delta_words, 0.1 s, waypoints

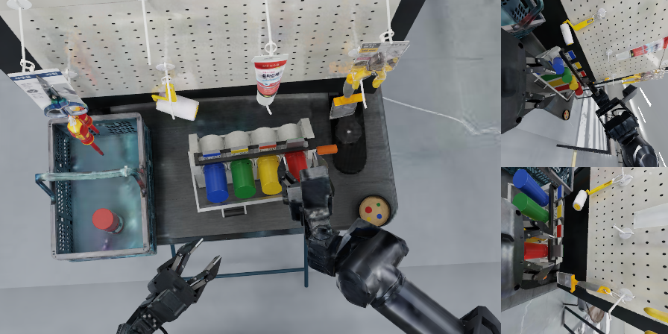R 93 1333 315, -14 51 85, 99 0 16, 52. L -89 1348 141, 61 28 74, 71 23 -67, 41. Camera 1603, 0 97 22, 100 0 0

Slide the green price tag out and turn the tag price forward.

R down 1 tipaway 0 open 1 L left 6 near 12 tipnear 2 cw 2 tipright 9 close 1
